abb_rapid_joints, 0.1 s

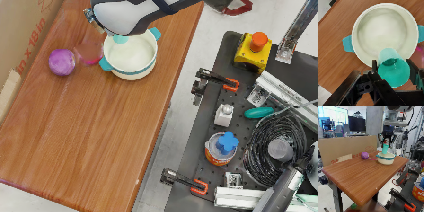R joints -5 15 -4 -126 0 142 30, 554 -94 112, 2 -1 -100, 64 77 1, 48. Camera 304 309 870, 13 -32 -94, -93 -37 0
MoveAbsJ [-5.2,14.7,-4.4,-125.6,0.5,141.6,29.9], vmax, fine, tool0;
g_MoveTo 47.9;

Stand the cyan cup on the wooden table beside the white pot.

MoveAbsJ [-5.2,10.5,-4.5,-126.4,0.2,137.3,29.7], vmax, fine, tool0;
g_MoveTo 7.3;
